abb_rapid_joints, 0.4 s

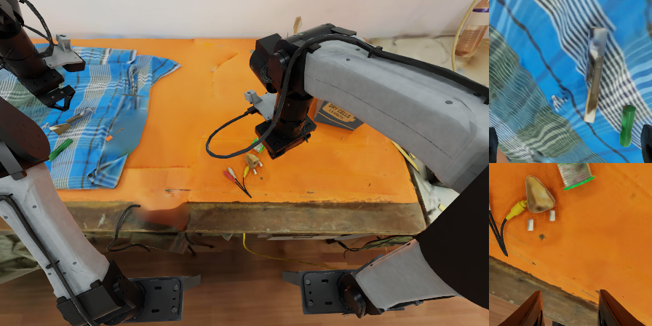R joints 26 102 82 -71 0 -5, 288 -90 122, -3 0 -100, 52 -85 -1, 38. L joints 22 139 136 -75 -15 64, 461 464 124, 9 31 -95, -63 -72 -30, 98. Camera 57 3 567, 41 -3 -91, -4 -100 2
T_ROB_R: MoveAbsJ [26.0,102.5,82.3,-71.5,-0.4,-5.4], vmax, fine, tool0;
T_ROB_R: g_MoveTo 38.4;
T_ROB_L: MoveAbsJ [22.3,138.7,136.2,-75.5,-15.1,63.5], vmax, fine, tool0;
T_ROB_L: g_MoveTo 97.7;

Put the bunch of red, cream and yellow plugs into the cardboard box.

T_ROB_R: MoveAbsJ [36.9,109.4,91.1,-71.9,-0.2,-0.5], vmax, fine, tool0;
T_ROB_R: g_MoveTo 42.9;
T_ROB_L: g_MoveTo 98.2;
